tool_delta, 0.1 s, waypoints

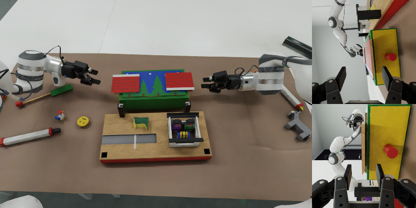R 233 727 631, -100 0 -4, 0 100 0, 44. L -271 696 637, 96 10 -26, -7 99 9, 71. Camera 827, 0 82 57, 100 0 0

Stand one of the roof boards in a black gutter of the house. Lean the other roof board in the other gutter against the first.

R501501500501500501499 L496512512507497495499
